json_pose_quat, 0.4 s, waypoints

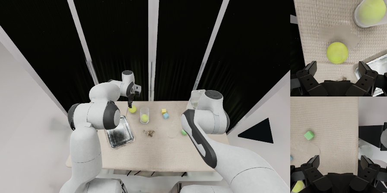R 321 -244 295, -3 0 -100, -100 0 3, 85. L 676 179 120, 0 0 -100, -100 1 0, 85. Camera -89 10 1057, 67 4 -74, 6 -100 -1
{"right": {"position": [0.321, -0.244, 0.295], "rotation": [0.008, 0.706, -0.708, -0.011], "gripper": 0.085}, "left": {"position": [0.676, 0.179, 0.120], "rotation": [0.001, 0.704, -0.710, -0.001], "gripper": 0.085}}

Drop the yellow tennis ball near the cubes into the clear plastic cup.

{"left": {"position": [0.678, 0.176, 0.034], "rotation": [-0.001, 0.706, -0.708, -0.003]}}
